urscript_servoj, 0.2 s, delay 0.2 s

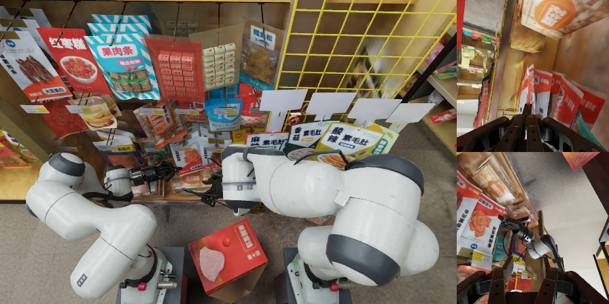R joints -7 -9 66 -153 145 157 32, 263 108 711, 26 70 -67, -94 34 -1, 50. L joints -122 -86 152 -96 -47 112 -30, 490 254 442, 28 -96 -1, 94 27 -22, 1. Camera -152 18 1682, 51 -1 -86, 0 -100 1
servoj([-0.1136, -0.1554, 1.1582, -2.6777, 2.5343, 2.7436, 0.5556]) # right
rq_move(109) # right
servoj([-2.1301, -1.5085, 2.6503, -1.6723, -0.8180, 1.9590, -0.5305]) # left
rq_move(252) # left

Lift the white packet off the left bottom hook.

servoj([-2.1205, -1.5191, 2.6537, -1.6245, -0.6767, 1.8757, -0.5635]) # left
rq_move(255) # left
